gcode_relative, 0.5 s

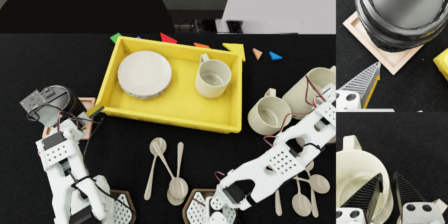R 222 -430 128, 49 -64 -58, -80 -60 -2, 6. L 165 201 78, 42 25 -87, 66 -74 11, 92. Camera -14 -1 559, 42 -3 -91, -1 -100 3

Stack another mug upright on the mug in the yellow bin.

T1 G91 G1 X-0.2 Y-0.3 Z0.0 A0.0 B0.0 C-0.1 S0.0
T2 G91 G1 X0.3 Y40.7 Z-10.4 A28.8 B-12.1 C-8.2 S97.3
